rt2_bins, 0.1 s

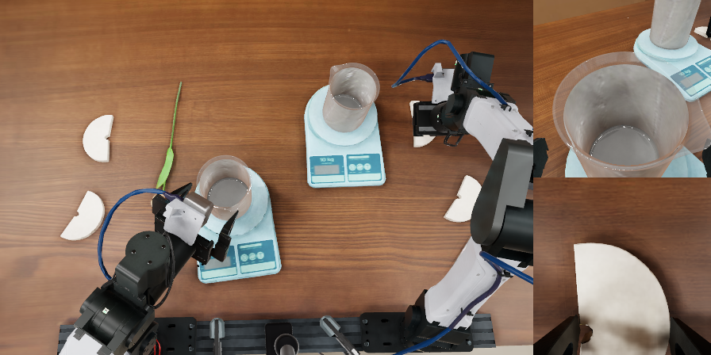R 421 -329 17, 33 0 -94, -1 -100 0, 55. L 219 113 144, 79 -50 -37, -53 -85 0, 92. Camera 29 29 889, 30 -2 -95, -2 -100 1

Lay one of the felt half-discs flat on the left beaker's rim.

0 128 128 137 126 124 136 216 123 131 131 128 128 128 0
